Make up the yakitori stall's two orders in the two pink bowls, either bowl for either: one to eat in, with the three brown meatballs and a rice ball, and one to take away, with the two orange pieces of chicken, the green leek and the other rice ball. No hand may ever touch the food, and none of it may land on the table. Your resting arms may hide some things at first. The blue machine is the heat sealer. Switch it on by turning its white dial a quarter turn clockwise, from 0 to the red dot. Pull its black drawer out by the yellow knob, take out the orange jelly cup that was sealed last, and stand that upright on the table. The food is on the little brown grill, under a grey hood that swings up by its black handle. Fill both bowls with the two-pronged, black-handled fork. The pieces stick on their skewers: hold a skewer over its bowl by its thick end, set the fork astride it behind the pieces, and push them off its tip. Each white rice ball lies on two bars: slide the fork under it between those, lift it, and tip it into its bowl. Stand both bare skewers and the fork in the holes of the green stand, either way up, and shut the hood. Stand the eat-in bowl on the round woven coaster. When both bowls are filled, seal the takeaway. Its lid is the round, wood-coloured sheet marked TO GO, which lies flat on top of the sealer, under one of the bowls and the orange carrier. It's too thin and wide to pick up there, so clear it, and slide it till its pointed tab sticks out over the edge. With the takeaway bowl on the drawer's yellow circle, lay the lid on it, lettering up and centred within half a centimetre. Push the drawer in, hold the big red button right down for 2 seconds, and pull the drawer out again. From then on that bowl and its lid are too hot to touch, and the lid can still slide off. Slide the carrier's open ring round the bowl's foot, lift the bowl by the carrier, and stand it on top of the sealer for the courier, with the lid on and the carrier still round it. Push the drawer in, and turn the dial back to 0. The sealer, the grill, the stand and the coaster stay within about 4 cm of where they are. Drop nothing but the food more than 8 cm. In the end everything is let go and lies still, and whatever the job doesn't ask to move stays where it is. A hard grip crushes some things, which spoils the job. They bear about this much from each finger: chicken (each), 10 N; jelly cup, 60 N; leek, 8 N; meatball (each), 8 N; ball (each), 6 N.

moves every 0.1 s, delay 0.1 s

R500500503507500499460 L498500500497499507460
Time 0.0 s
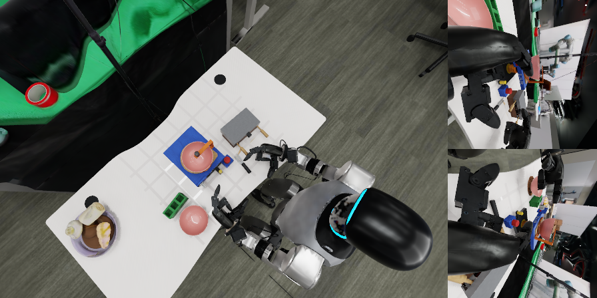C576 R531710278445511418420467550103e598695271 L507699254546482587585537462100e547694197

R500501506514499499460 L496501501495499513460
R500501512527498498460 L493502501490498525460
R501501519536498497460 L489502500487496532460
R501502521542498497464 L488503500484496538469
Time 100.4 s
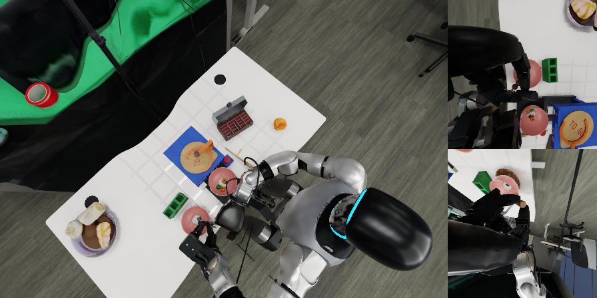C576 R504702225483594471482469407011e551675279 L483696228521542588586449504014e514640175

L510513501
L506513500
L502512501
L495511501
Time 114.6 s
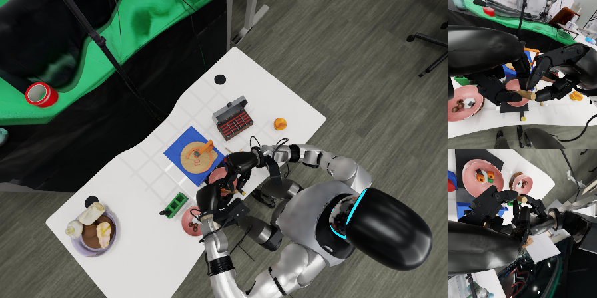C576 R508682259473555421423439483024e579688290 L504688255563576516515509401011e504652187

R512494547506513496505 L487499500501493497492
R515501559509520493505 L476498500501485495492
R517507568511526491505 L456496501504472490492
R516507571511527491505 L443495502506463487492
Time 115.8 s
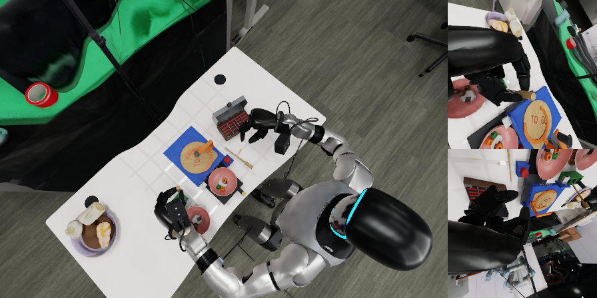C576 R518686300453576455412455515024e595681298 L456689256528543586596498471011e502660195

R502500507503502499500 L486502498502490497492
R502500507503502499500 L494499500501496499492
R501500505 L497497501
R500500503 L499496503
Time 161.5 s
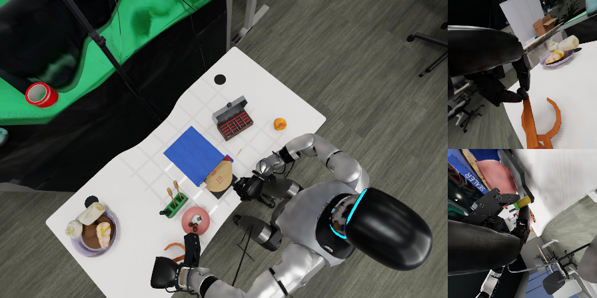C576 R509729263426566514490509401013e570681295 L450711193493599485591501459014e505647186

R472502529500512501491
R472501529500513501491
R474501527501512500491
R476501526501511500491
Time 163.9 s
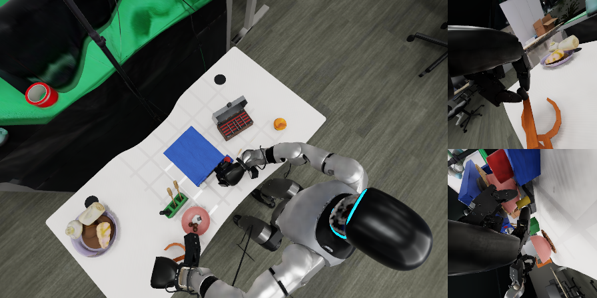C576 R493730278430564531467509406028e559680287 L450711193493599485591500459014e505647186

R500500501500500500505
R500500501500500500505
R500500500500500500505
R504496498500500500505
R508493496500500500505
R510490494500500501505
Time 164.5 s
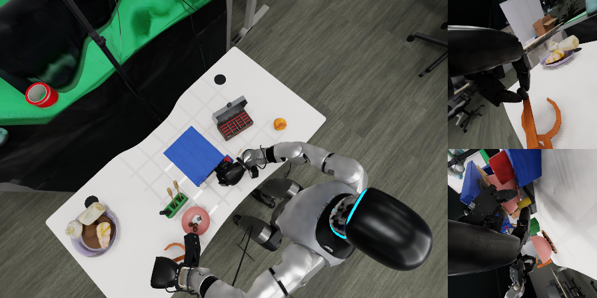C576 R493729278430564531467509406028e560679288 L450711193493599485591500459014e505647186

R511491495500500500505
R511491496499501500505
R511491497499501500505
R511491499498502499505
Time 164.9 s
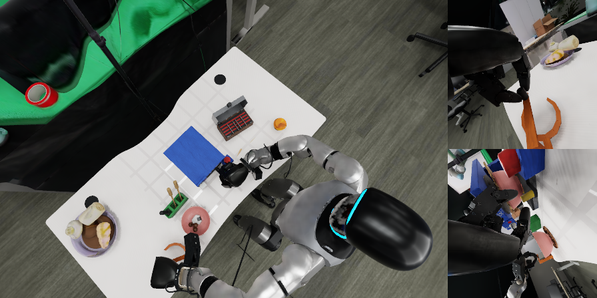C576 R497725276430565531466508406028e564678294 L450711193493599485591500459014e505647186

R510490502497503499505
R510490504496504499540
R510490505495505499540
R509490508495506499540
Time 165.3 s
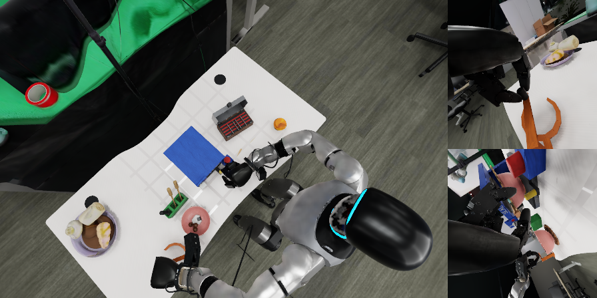C576 R501722276433567531463506407048e568676298 L450711193493599485591500459014e505647186

R509491509495506498540
R510492514494506498540
R511493519493507498532
R514494528492509497522
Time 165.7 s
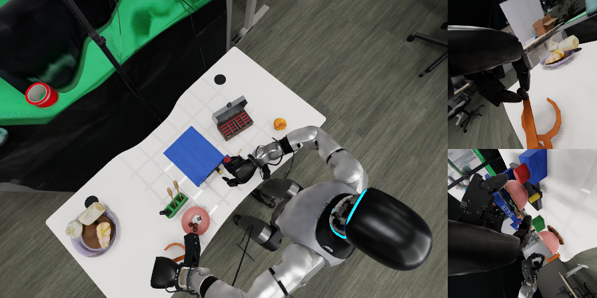C576 R504720280436570531458502409080e572675301 L450711193493599485591500459014e505647186

R515495533491510497514
R514499538490511496510
R511502541489512496507
R506506538491511497506
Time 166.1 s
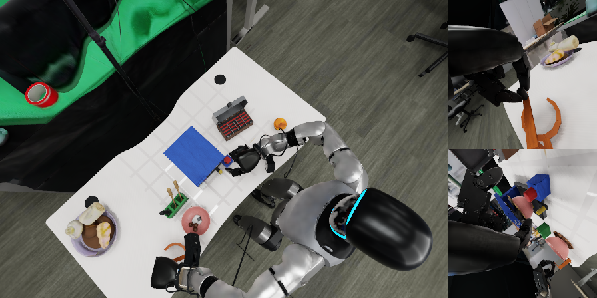C576 R509720292444578530447495415093e577672304 L450711193493599485591500459014e505647186

R503508532493509498505
R501506520496506499505
R499502508497503500500
R497498500
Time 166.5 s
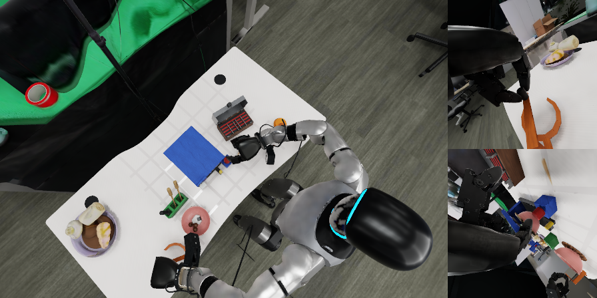C576 R510723301449581530441493420094e577672304 L450711193493599485591500459014e505647186

R497498499
R497497499
R497497499
R498498499
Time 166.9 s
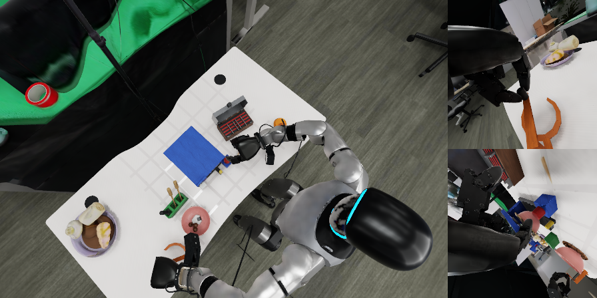C576 R510723300449581529440491420094e577672304 L450711193493599485591500459014e505647186

hold
hold
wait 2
R500507499
R500513499
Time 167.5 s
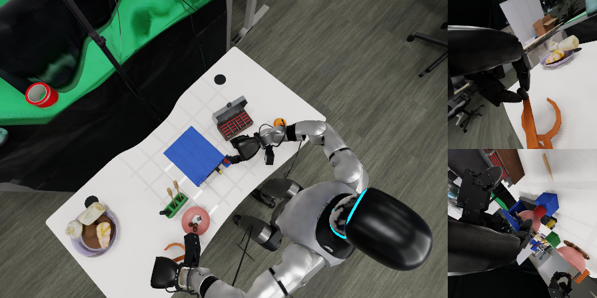C576 R510722300448581529440491420094e576673304 L450711193493599485591500459014e505647186

R501516501
R502515503
R502514503
R502513503
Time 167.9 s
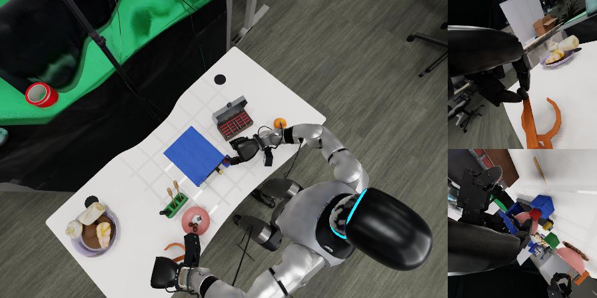C576 R509727300448581528440489421094e575675301 L450711193493599485591500459014e505647186

R503512503502500498500
R503512503502500498500
R503509502502500498500
R504507503503500497500
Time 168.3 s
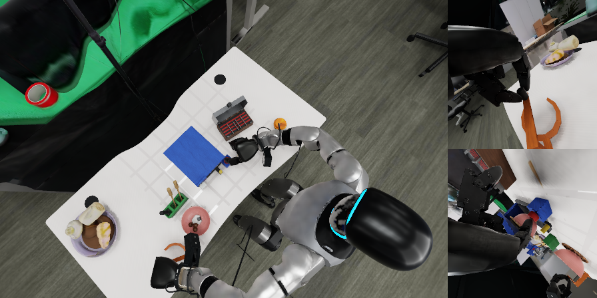C576 R508729300448581528440488421094e573677300 L450711193493599485591500459014e505647186

R504505501502499498500
R504505501502499498500
R504505501502499498500
R504505501502500497500
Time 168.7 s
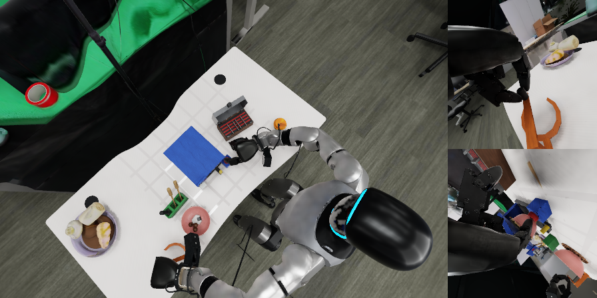C576 R509729300447580528440488421094e573677300 L450711193493599485591500459014e505647186

R504505501502500497500
R503504500
R503503500
R502502500
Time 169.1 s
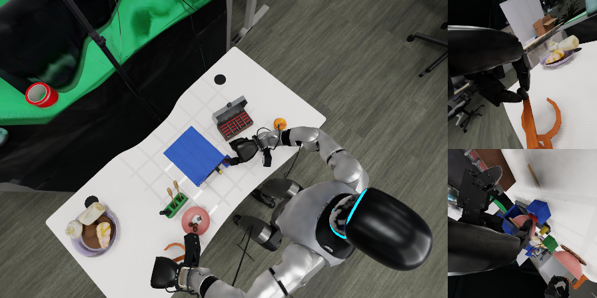C576 R509730300448580529440490421095e573677300 L450711193493599485591500459014e505647186

R502502500
R502502500
R502502500
R502502500
R502502500
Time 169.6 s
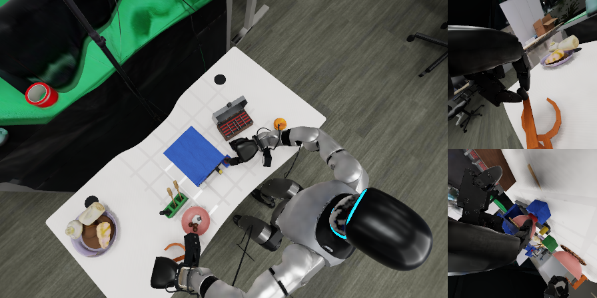C576 R509730300448580529440490421095e573677300 L450711193493599485591500459014e505647186

R502502500
R502502500
R502502500
R502502500
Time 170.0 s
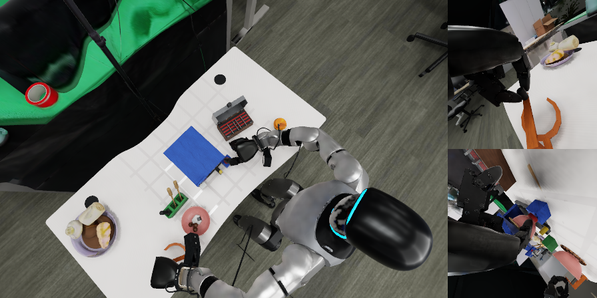C576 R509730300448580529440490421095e573677300 L450711193493599485591500459014e505647186

R502502500
R502502500
R502502500
R502502500
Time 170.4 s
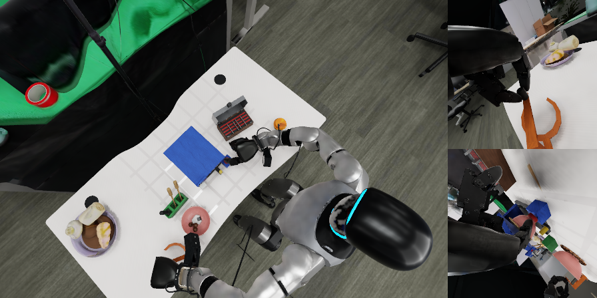C576 R509730300448580529440490421095e573677300 L450711193493599485591500459014e505647186

R502502500
R502502500
R502502500
R502502500
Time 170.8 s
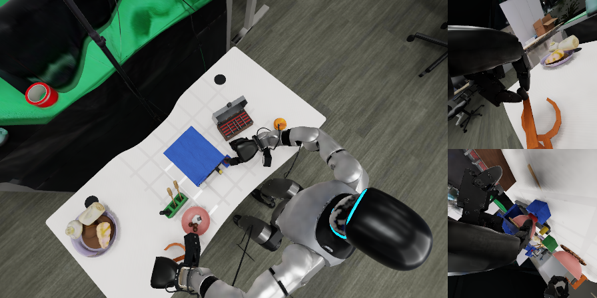C576 R509730300448580529440490421095e573677300 L450711193493599485591500459014e505647186

R502502500
R502502500
R502502500
R502502500
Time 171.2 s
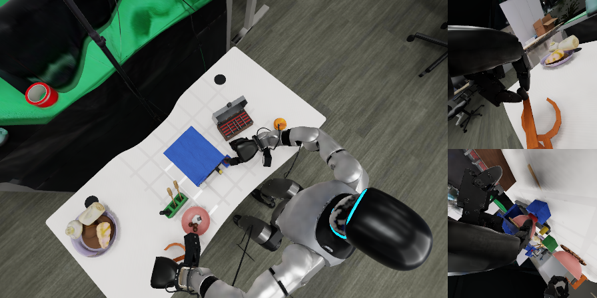C576 R509730300448580529440490421095e573677300 L450711193493599485591500459014e505647186

R502502500
R502502500
R502502500
R502491500
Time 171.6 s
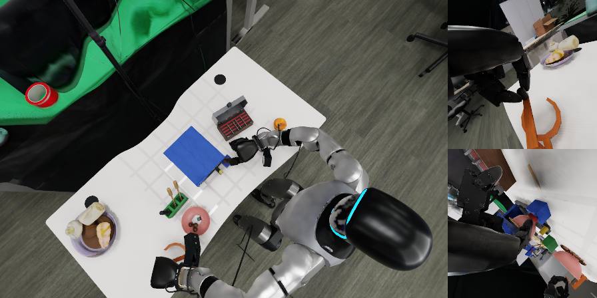C576 R509730300448580529440490421095e573676300 L450711193493599485591500459014e505647186

R502480500
R501471498499499501500
R499467499499499502500
R494472486503495505460
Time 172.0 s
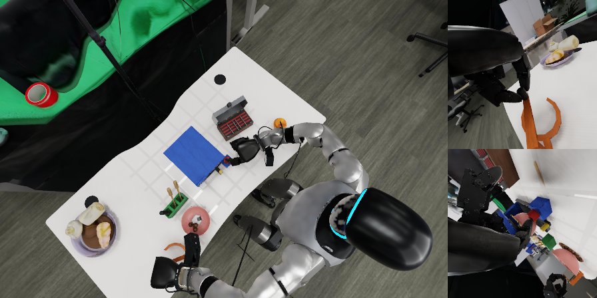C576 R511725299451582529442494419095e576673303 L450711193493599485591500459014e505647186

R489475474506490508460
R484483462510487510460
R484490455512487509465
R479497454513487510477
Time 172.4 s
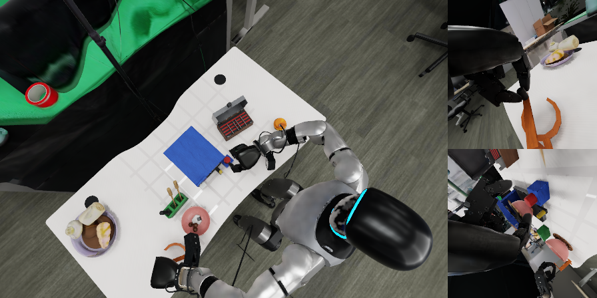C576 R508721288443577530453500412049e575673303 L450711193493599485591500459014e505647186

R477500454512486511488
R478505471510489509500
R481507487508492507500
R486503496504495505500
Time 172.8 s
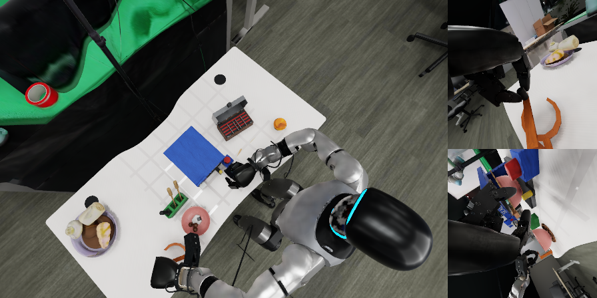C576 R503725275433568530467508406038e569677298 L450711193493599485591500459014e505647186

R491497499501498505500
R494493499499499504500
R494492497499499504500
R495493497499500503500
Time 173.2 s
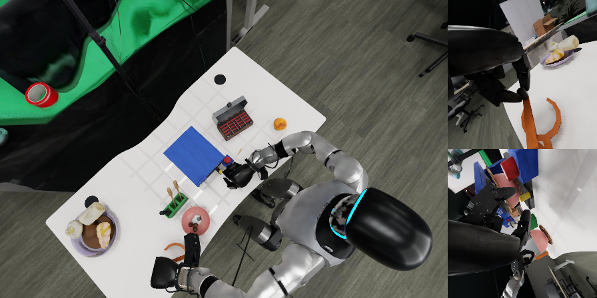C576 R502726275432567530468510406038e567677297 L450711193493599485591500459014e505647186

R494492497498500503500
R495493498498500503500
R496494498
R497496499
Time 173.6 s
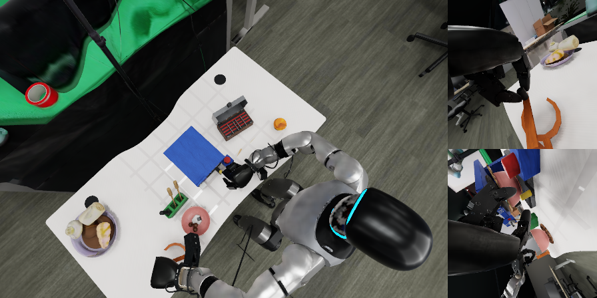C576 R501725275431566529468509406038e567677296 L450711193493599485591500459014e505647186

R499498499
hold
hold
hold
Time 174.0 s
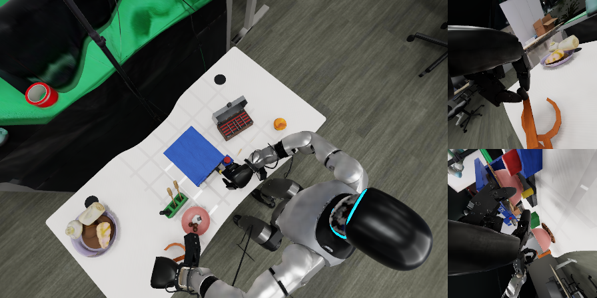C576 R500724275430565529468508405038e566677296 L450711193493599485591500459014e505647186

hold
R493506503
R485513506500499500500
R483516510
R486517514
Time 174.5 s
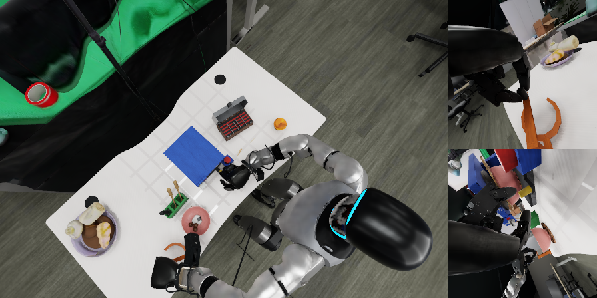C576 R497726274429564527470507405038e564678293 L450711193493599485591500459014e505647186

R493512512501502499464
R498507509501502499464
R502503505500500499477
R502502498499498499491
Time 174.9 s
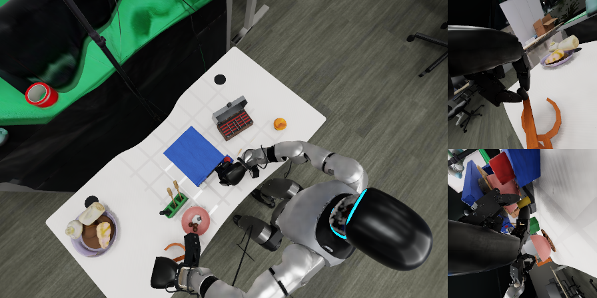C576 R494729278429564530468508406013e560680288 L450711193493599485591500459014e505647186

R502502498499499499491
R502502498500499499491
R509502491500496499491
R517502483500493498491
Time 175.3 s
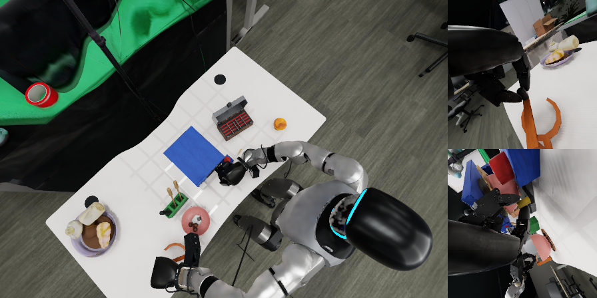C576 R494729277429564529468508406013e561680289 L450711193493599485591500459014e505647186

R525501474499489498491
R529501470500487499491
R531501469500486499491
R531501469500486499491
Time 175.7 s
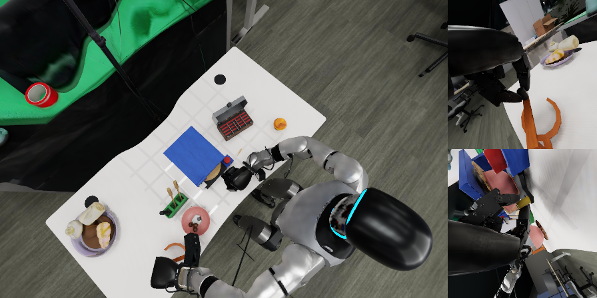C576 R502729269428566521479508402013e566679293 L450711193493599485591500459014e505647186

R532501469500486499491
R532501470500487499491
R530501471500487499491
R528502474500488499491
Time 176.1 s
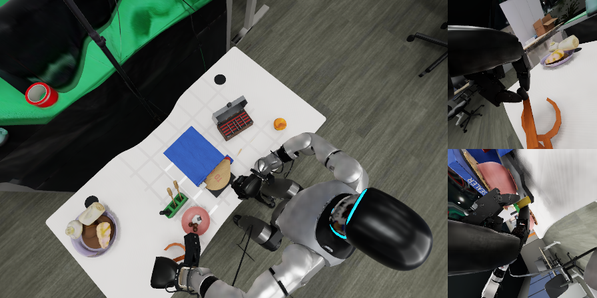C576 R511729261426567512492508401013e569679296 L450711193493599485591500459014e505647186

R522502480500491499491
R518502485500493499491e498496503
R515502488499495499491e496495503
R513502490499496499491
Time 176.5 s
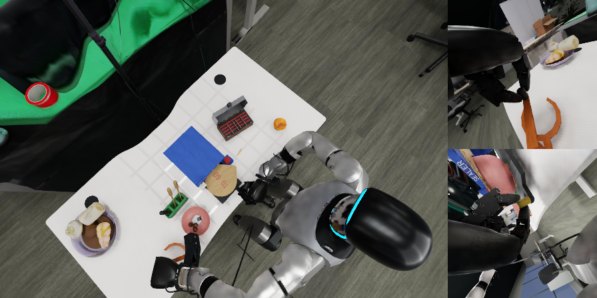C576 R517729255425567505502510400013e570679297 L450711193493599485591500459014e505647186

R509502494
R506502496
R506502496499498499525
R506502496499498499525
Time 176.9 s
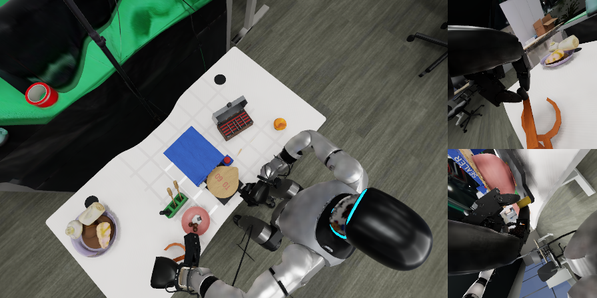C576 R518729254425566504503510401013e569678297 L450711193493599485591500459014e505647186

R506502496499498499519
R503502499500500499513
R502501500500501500510
R501501501500501500508
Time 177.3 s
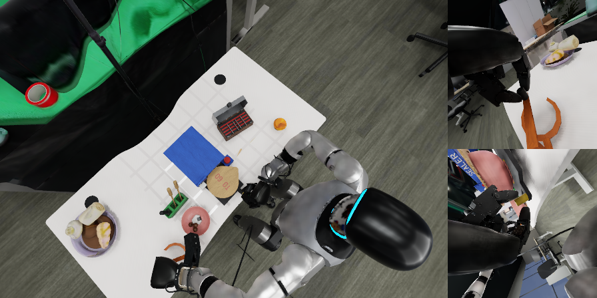C576 R520730253426567502505508400026e569678297 L450711193493599485591500459014e505647186

R501500501500500500506
R499500502500500500506
R500500501500500500505
R499500502500500500505
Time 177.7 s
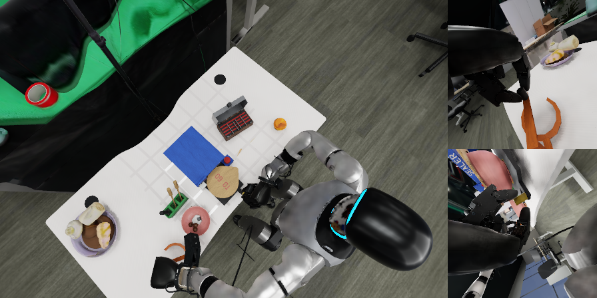C576 R520730253426568502505508400028e569678297 L450711193493599485591500459014e505647186

R499500501500500500505
R499500501500500500505
R499500501501501500505
R500499501500500500505
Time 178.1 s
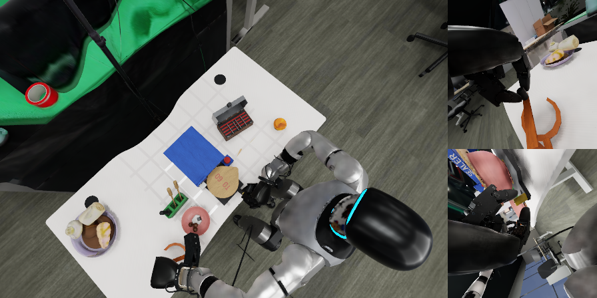C576 R520730253426567502505508400028e569678297 L450711193493599485591500459014e505647186

R500499500500500500505
R500499499500500500505
R500500500500500500505
R500500500500500500505
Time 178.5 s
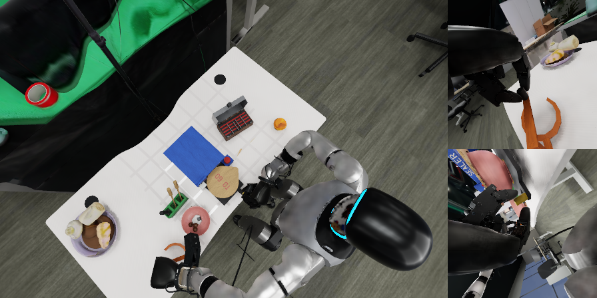C576 R520730253426567502505508400028e570678298 L450711193493599485591500459014e505646186

R508493501500500500505 L506489501500503500490
R515486502500500500505 L511478502500506500490
R518481505500502501500 L520468505500511499490
R516481509499503501500 L526465508499514498490
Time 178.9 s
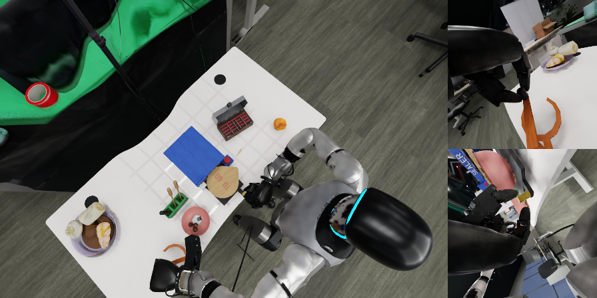C576 R522727253426567502504508400028e571676300 L452704193490598486590502456014e507643183

R510477525499510502500 L528472513499520498490
R504474540499515503500e520475519 L528482518499525498490
R497472554499521504500e522473517 L529494523499533498490
R492473560499524504500 L529498526500538498490
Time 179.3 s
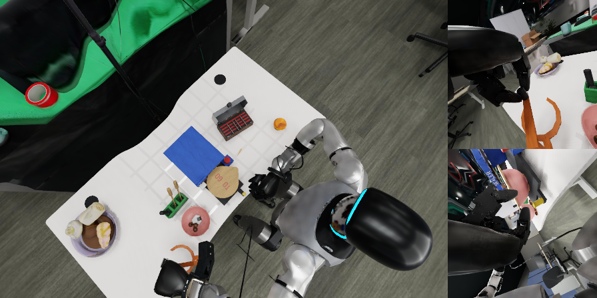C576 R524717267425564514488508401028e579668306 L461693195487598487576502435014e516635175

R489478565500526503500 L531501528500541499490
R483477568501527505500 L533502527500542498490
R481479571503528506500 L533502525500542499490
R480481574504529506500 L533502524500542499490
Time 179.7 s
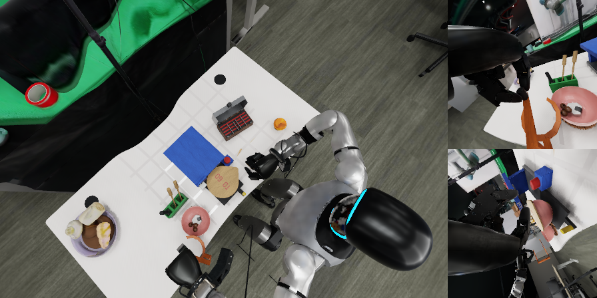C576 R520710289430561537459508409028e584662309 L472693204483598495535501406014e519633173

R479481576505530506500 L534500525500540499490
R479481579506531506500 L536500526500538499490
R480481578506531506500 L544499532500534499490
R479481575505530507500 L551498538501531499490
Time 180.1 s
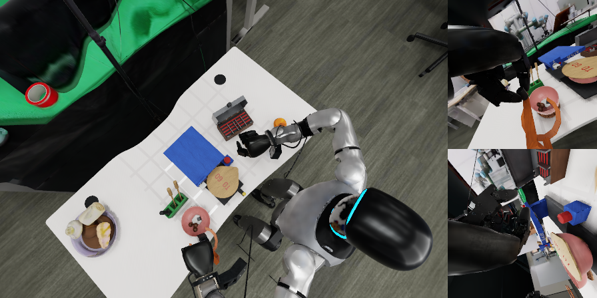C576 R513705314445554563430511429028e582660310 L483693212482598502492500400014e520633173

R480484564504526507500 L554496540501526499490
R483486558503524506500 L553497539501521499490
R489489546503518504500 L545500536501517499490
R492490535502514503500 L539503534501516499490
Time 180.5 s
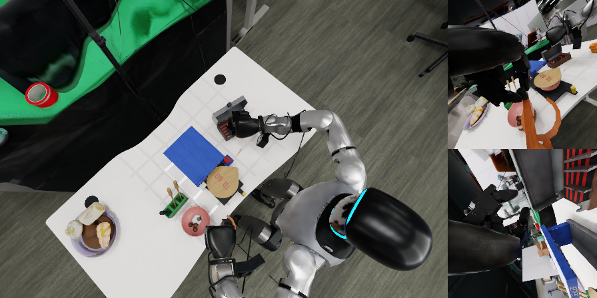C576 R507702332460549577414509450028e577662308 L500693225484598507466501406014e519633174

R496492522502509502500 L524512533501514499490
R497493512501505502500 L513519532501513499490
R498494507501502502500 L501524527500510499490
R497494504 L493527521499507500490
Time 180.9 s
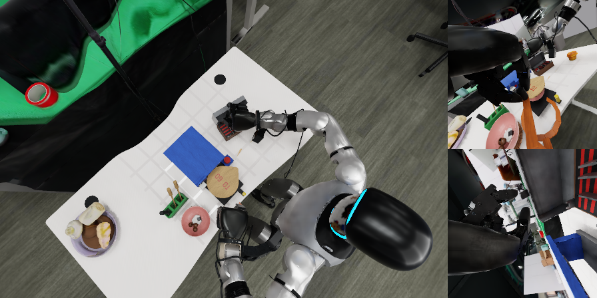C576 R506702336465548580411509456028e574663308 L506697235485598511451502413014e512637178

R497494503 L492526519500504500490e481525519
R497495503 L494525518500503499490e486526517
R498496503 L494517518
R499497502 L495512518502502501490
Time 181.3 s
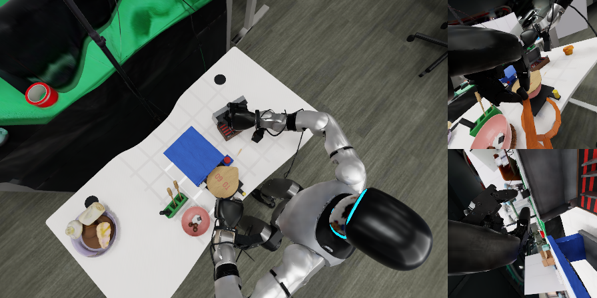C576 R506701337465548581410508456028e574663308 L503708242487599510446501416014e505645186

R499498501 L499508509
L501503505
L503499503
L504499503
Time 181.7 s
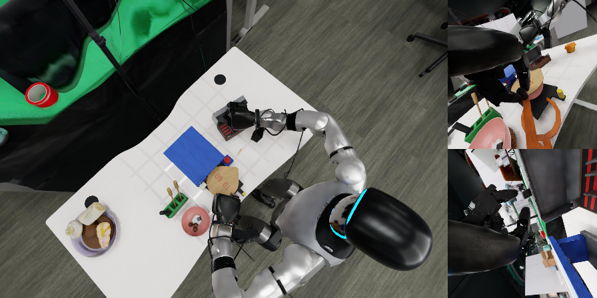C576 R505701337465547581410508457028e574662308 L502710244485598509446500416014e503648188

L505499503
L505499503
L504499503
L503499503
L503499501
